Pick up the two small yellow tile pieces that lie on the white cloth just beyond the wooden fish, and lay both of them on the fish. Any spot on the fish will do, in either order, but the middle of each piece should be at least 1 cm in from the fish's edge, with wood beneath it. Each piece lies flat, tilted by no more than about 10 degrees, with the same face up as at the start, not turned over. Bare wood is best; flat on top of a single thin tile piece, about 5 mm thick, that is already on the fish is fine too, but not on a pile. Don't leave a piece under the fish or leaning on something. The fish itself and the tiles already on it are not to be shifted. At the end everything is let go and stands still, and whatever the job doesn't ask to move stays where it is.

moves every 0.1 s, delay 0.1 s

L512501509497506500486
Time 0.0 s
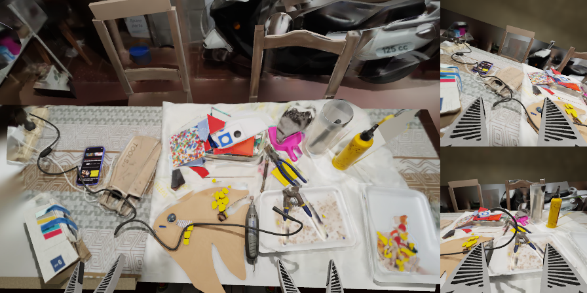C561 R545662259502535594600503497119e520621097 L412665261499538593595472512119e426621099

L525503518494513500486
L525497520496512499495e462539525
L526495521497511500488e461540533
L529500522495513502488
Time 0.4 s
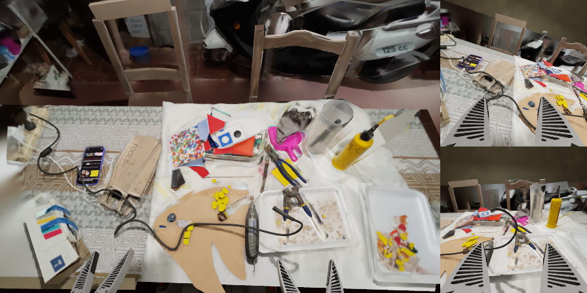C561 R545662259502535594600503497119e520621097 L420667265512545589596472501101e417634108

L527498523496512501494
L526496524497511502487
L527499524496511502487e459530563
L529501526495511502495e434513565
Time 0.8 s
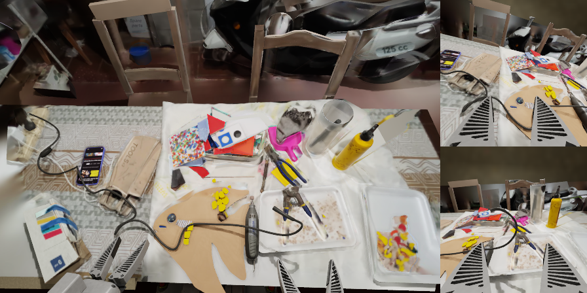C561 R545662259502535594600503497119e520621097 L432668273525551582595473488081e407650129

L515502518496508503500e441501545
L517504520495508505487e441497556
L521506524494509506487e449496567
L524504527495509505494e461495573
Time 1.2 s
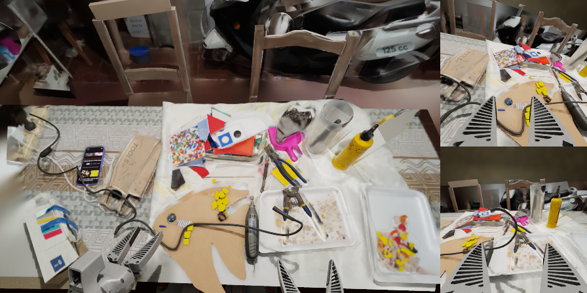C561 R545662259502535594600503497119e520621097 L442670279533557575594474478068e390652148

L511499522498505504500
L512500520498504503487
L522504522496505504487e473480554
L524502526495505504495e462464563
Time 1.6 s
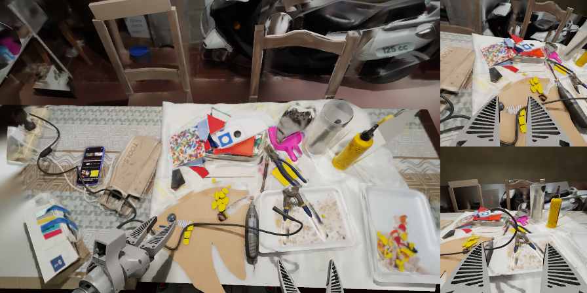C561 R545662259502535594600503497119e520621097 L452672286538563568593477470054e380649171

L508500521497502504500
L506500523498501505487
L521504522496503504487e469439559
L516501530497501506494e476430567
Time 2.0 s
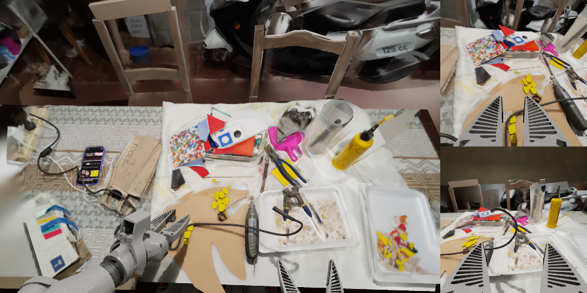C561 R545662259502535594600503497119e520621097 L463676291539570560591478466041e370636192

L503493528500499505500
L504489532500498504491
L520503524496500505491e509445558
L517492537498498506500e517439562
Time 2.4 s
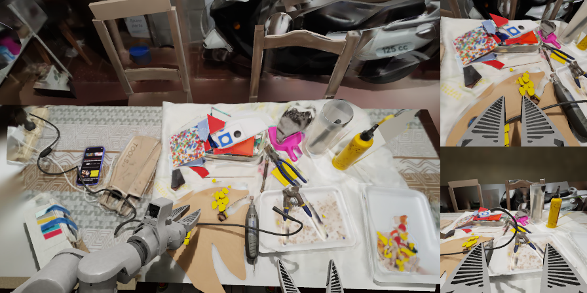C561 R545662259502535594600503497119e520621097 L471681296535577553592482465031e367616214

L509483536501498503500e514457541
L513483537501497503500
L523501526496498504500
L527495534498497505500
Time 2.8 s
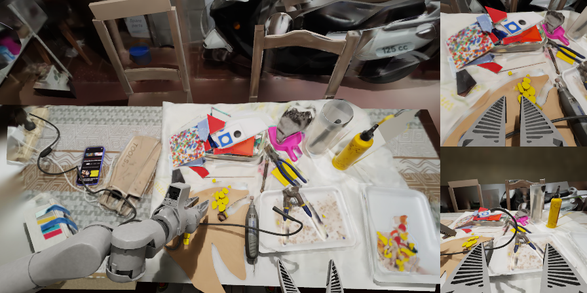C561 R545662259502535594600503497119e520621097 L477684305528582549594487467028e376600232

L520492525500498503500e532468529
L520495524499497503500
L523506523495496504500
L527510522495496505500
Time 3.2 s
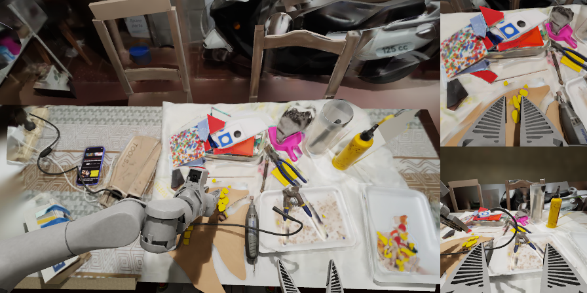C561 R545662259502535594600503497119e520621097 L486686313521586546596492472028e392589244

L521505517497497504500e543481516
L516505512497497503500e538484511
L515504513498496502500
L514507511498496502500
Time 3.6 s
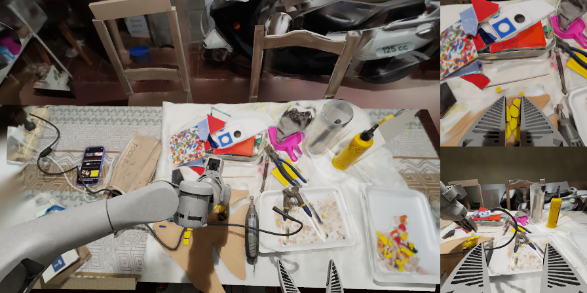C561 R545662259502535594600503497119e520621097 L493690319513590542597496477028e410583251

L510509507497497502500e532489504
L507508504497498502500e529485502
L509498509500498501500
L508499506499498500500
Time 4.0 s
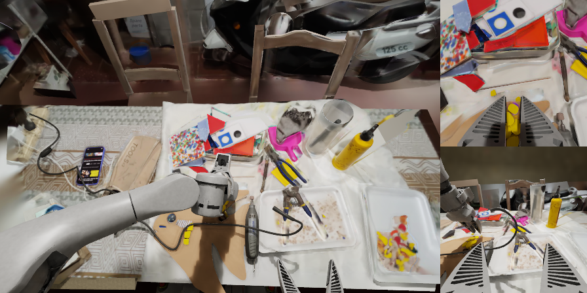C561 R545662259502535594600503497119e520621097 L496694322509592539598499481028e421580252

L505503503
L504505502499499501500e521488499
L505506501498499501500e525486498
L508495509
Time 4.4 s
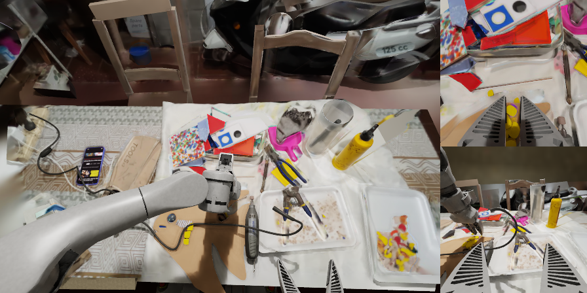C561 R545662259502535594600503497119e520621097 L497696322507593537599500484028e428578251

L505497504
L502501499e507497499
Le505497499
L502497502
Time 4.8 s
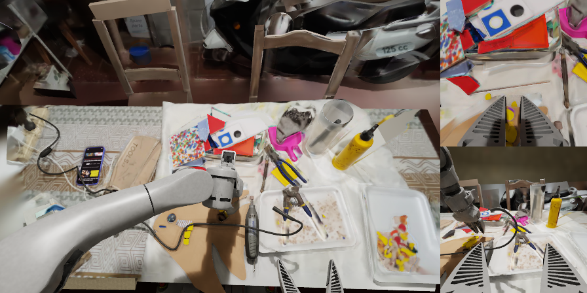C561 R545662259502535594600503497119e520621097 L498696324506593537599500484028e432576251

L501498501
L501498501
L501499500
hold
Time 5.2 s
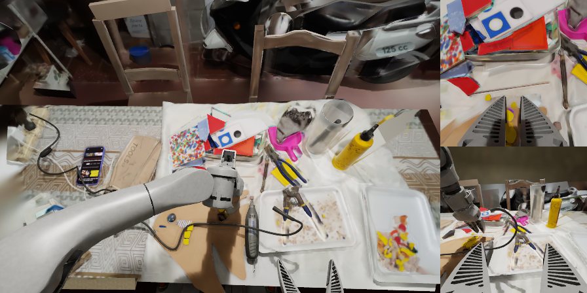C561 R545662259502535594600503497119e520621097 L499695324507593537599499484028e432576251

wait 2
L500503498500499501471
L500505497500499501471
L499506497499500501492
L498508497e508494498
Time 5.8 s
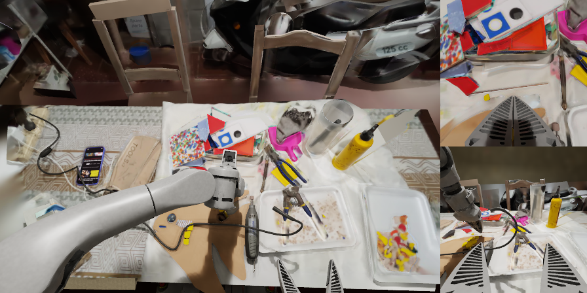C561 R545662259502535594600503497119e520621097 L499696324506592538599499485000e433576251

L499509496e509493498
L502501502
hold
hold
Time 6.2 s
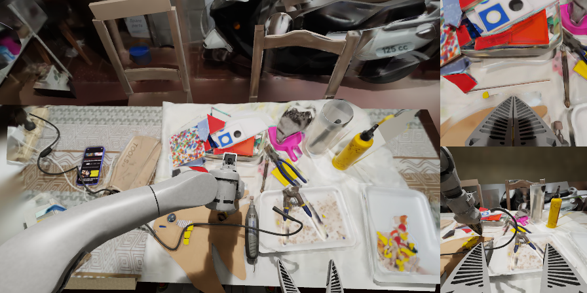C561 R545662259502535594600503497119e520621097 L499698323506593537599500485000e435575250

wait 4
L500502501
hold
hold
hold
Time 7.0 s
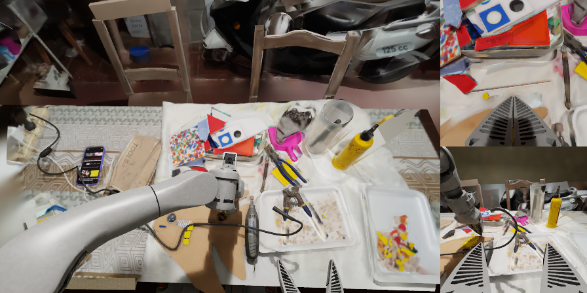C561 R545662259502535594600503497119e520621097 L499699323506593537599500485000e436575250

L500507501
L500508502
L499506501
L499504500
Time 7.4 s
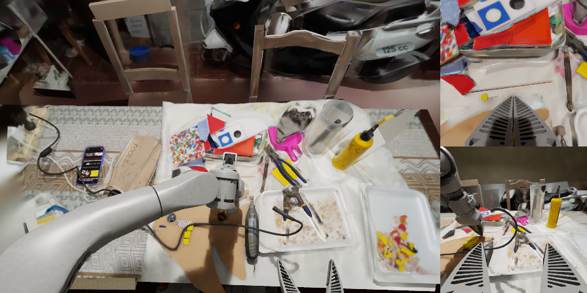C561 R545662259502535594600503497119e520621097 L499700324506593537599500485000e437576250

L499503500
L499502500
L499501500
L499500501
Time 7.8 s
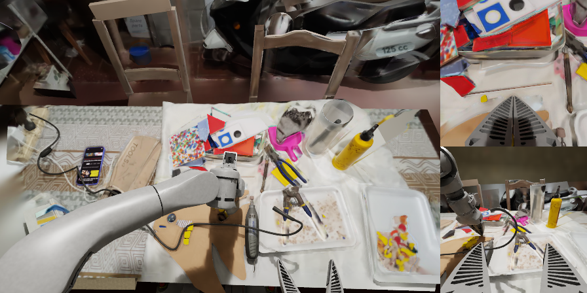C561 R545662259502535594600503497119e520621097 L500700325506593537599500485000e438576250

L499501502
L500501503
L500502504
L500503503
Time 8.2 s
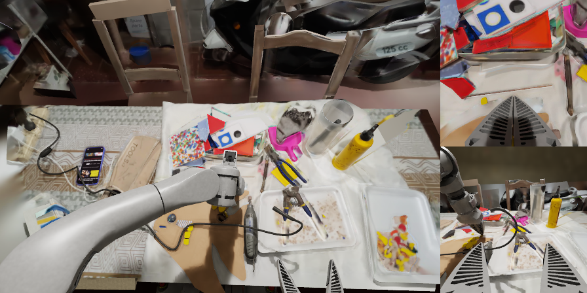C561 R545662259502535594600503497119e520621097 L500700326506593537599500485000e439577250

L500503501e506497499
L499502499e504496499
L498503497e503497499
L499500498
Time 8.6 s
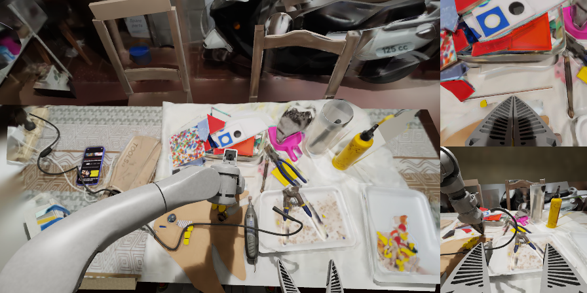C561 R545662259502535594600503497119e520621097 L500700327506593537599500485000e440577249

L500500500
hold
hold
L500501497
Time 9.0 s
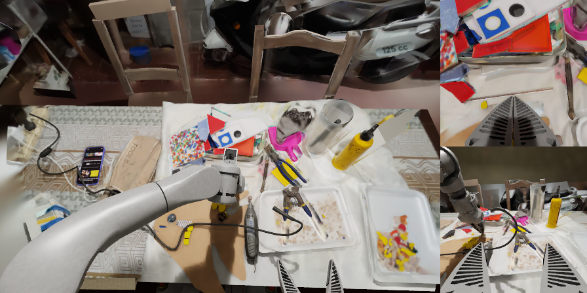C561 R545662259502535594600503497119e520621097 L500700328506593538599500485000e441576249

L500501498
hold
hold
hold
